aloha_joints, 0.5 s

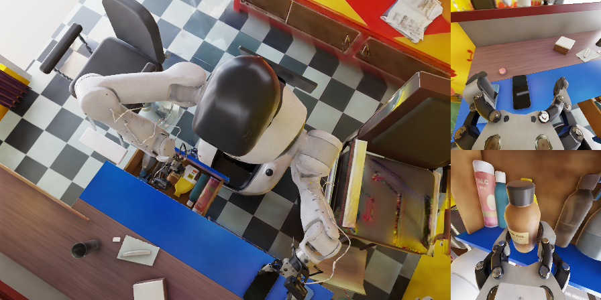R joints -135 54 95 -135 59 13 -14, 268 -193 845, 25 31 -92, 13 -95 -28, 53. L joints 85 -85 -124 -128 51 -32 -63, 452 348 1082, 93 -25 -26, -25 -97 1, 120. Camera 284 68 2112, -17 -10 -98, -49 87 0
[1.476, -1.490, -2.156, -2.236, 0.882, -0.557, -1.093, 1.00, -2.358, 0.949, 1.652, -2.353, 1.024, 0.220, -0.239, 0.44]

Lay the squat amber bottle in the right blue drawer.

[1.476, -1.490, -2.156, -2.236, 0.882, -0.557, -1.093, 1.00, -2.474, 0.964, 1.650, -2.195, 1.080, 0.176, -0.029, 0.11]
